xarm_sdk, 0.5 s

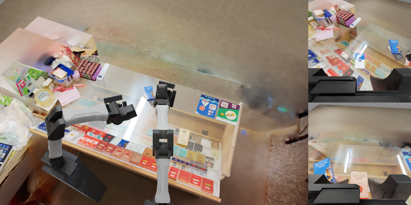R 594 -63 17, 73 10 -67, 14 -99 0, 64. L 334 116 104, 52 46 -72, 65 -76 -2, 73. Camera -100 -317 1223, 47 22 -86, 42 -91 0
right.set_servo_cartesian([594.1, -63.0, 16.7, 179.7, -47.7, 8.4])
right.set_gripper_position(740)
left.set_servo_cartesian([333.9, 115.5, 104.2, -178.3, -43.6, 39.1])
left.set_gripper_position(835)

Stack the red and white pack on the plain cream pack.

right.set_servo_cartesian([596.2, -64.5, 18.0, 179.7, -47.8, 7.9])
right.set_gripper_position(748)
left.set_servo_cartesian([333.7, 115.7, 104.5, -178.3, -43.5, 39.2])
left.set_gripper_position(831)
